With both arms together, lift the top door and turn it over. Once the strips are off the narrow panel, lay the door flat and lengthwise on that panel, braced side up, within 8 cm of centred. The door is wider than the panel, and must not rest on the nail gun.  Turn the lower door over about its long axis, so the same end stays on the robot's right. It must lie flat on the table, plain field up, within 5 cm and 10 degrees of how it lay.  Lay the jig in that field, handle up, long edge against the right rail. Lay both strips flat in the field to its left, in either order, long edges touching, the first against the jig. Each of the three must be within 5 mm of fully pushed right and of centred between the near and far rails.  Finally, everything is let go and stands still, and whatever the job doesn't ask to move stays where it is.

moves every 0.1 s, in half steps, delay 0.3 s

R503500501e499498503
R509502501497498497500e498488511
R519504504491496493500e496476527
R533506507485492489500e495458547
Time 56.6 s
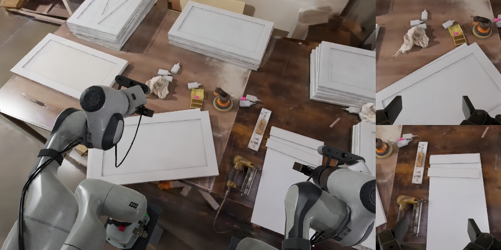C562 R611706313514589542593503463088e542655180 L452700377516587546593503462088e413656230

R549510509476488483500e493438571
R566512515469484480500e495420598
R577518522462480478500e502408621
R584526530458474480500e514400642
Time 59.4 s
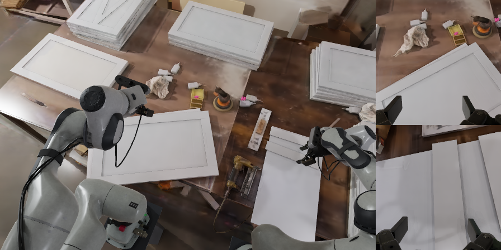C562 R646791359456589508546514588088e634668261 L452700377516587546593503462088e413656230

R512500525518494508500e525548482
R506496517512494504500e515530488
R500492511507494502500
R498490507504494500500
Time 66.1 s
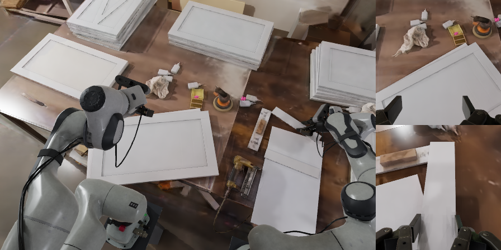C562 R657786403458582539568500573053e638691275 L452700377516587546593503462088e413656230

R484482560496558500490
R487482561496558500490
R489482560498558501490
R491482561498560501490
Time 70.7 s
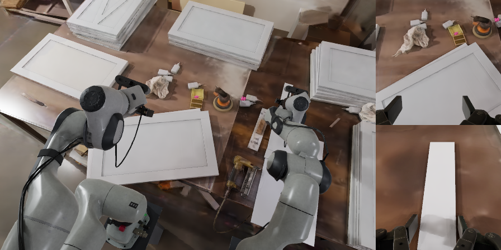C562 R650799448521582553593500464069e600704312 L452700377516587546593503462088e413656230

hold
hold
hold
hold
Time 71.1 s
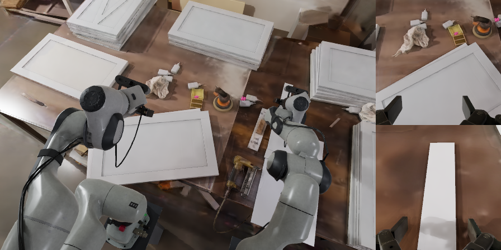C562 R650799448521582554593500464088e600704312 L452700377516587546593503462088e413656230

hold
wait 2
R497470497
R497438493
R495428465498486501500
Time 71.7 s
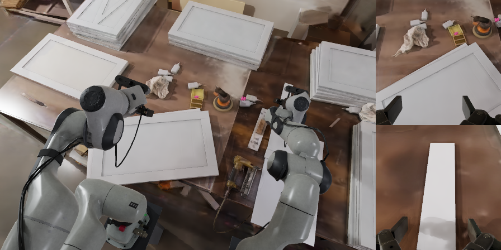C562 R650799448520582554594500465088e600704312 L452700377516587546593503462088e413656230

R493428432496474501500
R491444422494474502500
R490464401492468501500
R484480391492464501500
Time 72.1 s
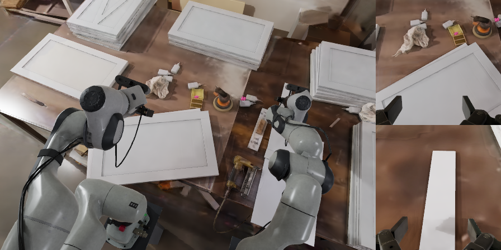C562 R650794448519581556595500468088e601700310 L452700377516587546593503462088e413656230

R479490401494466500500
R479492395494464500500
R479494390495462498500
R480492405495466498500
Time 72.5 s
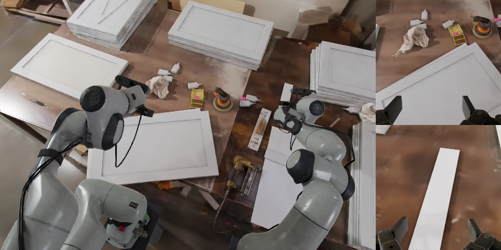C562 R651788438509581558599501484088e611687303 L452700377516587546593503462088e413656230

R482492398495466498500
R482492393495462498500
R480494403493466498500
R481496396493464498500
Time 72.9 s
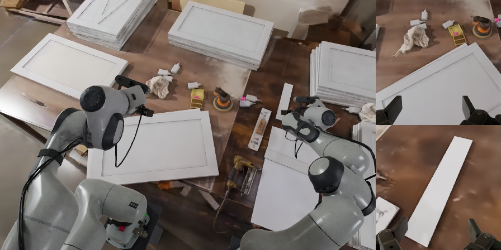C562 R650788426498581559600501502088e621681292 L452700377516587546593503462088e413656230

R481498389491462499500
R482498402491466499500
R483498395491464499500
R482500391491460499500
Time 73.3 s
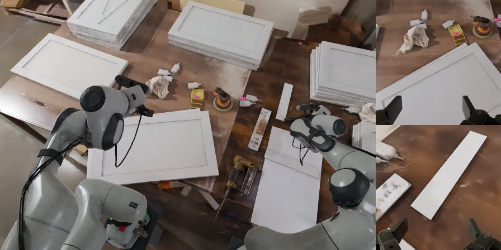C562 R649787414488580559598500519088e630679281 L452700377516587546593503462088e413656230

R482502402491466499500
R482502398493464498500
R482504393493462498500
R481506407494466500500
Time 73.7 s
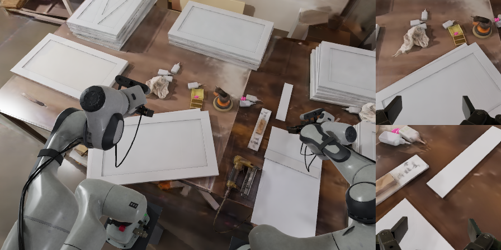C562 R648786402478581555593500537088e636677269 L452700377516587546593503462088e413656230

R483504401494464500500
R484506397494462500500
R483506410494466500500
R485508405494466500500
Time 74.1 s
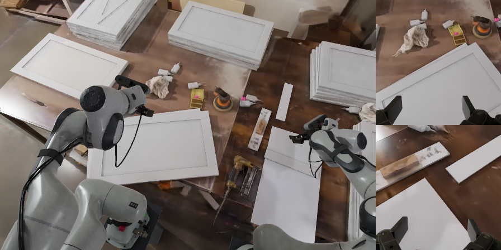C562 R648786388468581549583500555088e639676258 L452700377516587546593503462088e413656230

R483508399494462500500
R483510410494466500500
R485508405494466500500
R485508401494464500500
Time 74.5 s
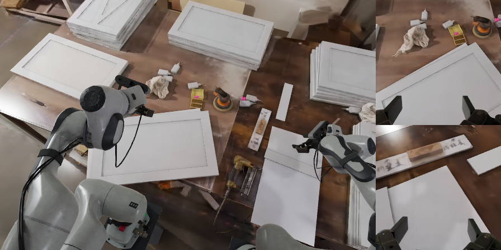C562 R647785377460581543573500568088e641675251 L452700377516587546593503462088e413656230

R485508411494468500500
R486518407494466500500
R486526409494466500500
R487530415494470500500
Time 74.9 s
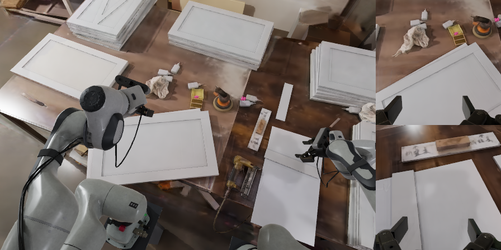C562 R646785365453581535559499581088e641675244 L452700377516587546593503462088e413656230

R489540438494480500500
R490546457494488500500
R488552470492492501500
R489552476493494503500
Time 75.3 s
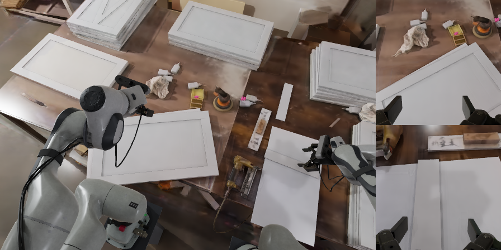C562 R645787354449581527546499589088e642675240 L452700377516587546593503462088e413656230

R492548479492496501500
R495544482494496500500
R499534485493498498500
R502534489493498498500
